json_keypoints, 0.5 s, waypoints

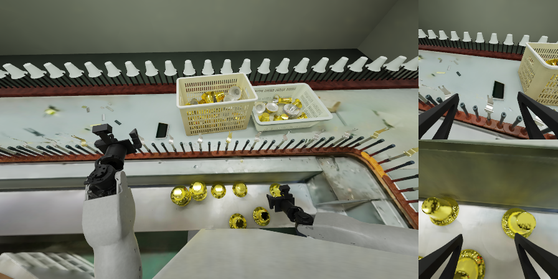R 281 -310 142, 63 9 -77, 12 -99 -1, 78. L 458 409 510, 94 23 -26, 24 -97 0, 90. Base. Head 0 58. Camera 160 61 944, 53 0 -85, 0 -100 0
{"right": {"points": [204.8, -320.2, 234.0, 274.9, -261.2, 142.3, 286.8, -358.5, 141.2]}, "left": {"points": [345.7, 380.9, 541.1, 471.2, 355.6, 509.4, 444.9, 461.9, 509.7]}, "base": [0.0, 0.0, 0.000], "head": [0.000, 1.014]}

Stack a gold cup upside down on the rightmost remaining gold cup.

{"right": {"points": [204.8, -320.2, 234.0, 274.5, -260.1, 142.2, 286.8, -359.4, 141.0]}, "left": {"points": [345.7, 380.9, 541.0, 471.2, 355.8, 509.2, 444.9, 461.9, 509.7]}, "base": [-8.0, 21.3, -0.052]}
